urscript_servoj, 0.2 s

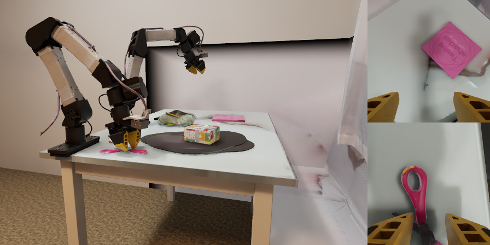R joints 3 66 26 -33 8 18, 207 -190 23, 28 -12 -95, -28 -96 3, 34. L joints 47 105 113 -62 0 0, 318 518 279, 40 43 -81, 73 -69 0, 59. Camera 551 -893 243, -22 96 -18, 98 22 0
servoj([0.0459, 1.1605, 0.4454, -0.5754, 0.1338, 0.3088]) # right
rq_move(162) # right
servoj([0.8164, 1.8316, 1.9766, -1.0885, 0.0061, 0.0011]) # left
rq_move(96) # left

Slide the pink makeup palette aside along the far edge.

servoj([0.0390, 1.0449, 0.5719, -0.6544, 0.1420, 0.2917]) # right
rq_move(161) # right
servoj([0.7729, 1.9083, 1.9574, -1.0585, -0.0099, -0.0123]) # left
rq_move(93) # left
